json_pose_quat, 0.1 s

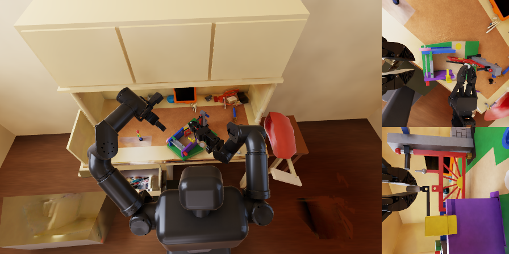R 575 7 171, 81 53 -26, -54 84 1, 13. L 491 177 266, -1 -42 -91, -73 -61 30, 16. Camera -165 36 1249, 55 -2 -83, -5 -100 -1
{"right": {"position": [0.575, 0.007, 0.171], "rotation": [0.583, -0.224, 0.762, 0.175], "gripper": 0.013}, "left": {"position": [0.491, 0.177, 0.266], "rotation": [0.201, 0.894, -0.392, 0.081], "gripper": 0.016}}

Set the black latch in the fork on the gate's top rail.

{"right": {"position": [0.577, 0.007, 0.168], "rotation": [0.588, -0.217, 0.759, 0.177], "gripper": 0.000}, "left": {"position": [0.491, 0.177, 0.267], "rotation": [0.202, 0.894, -0.392, 0.080], "gripper": 0.017}}
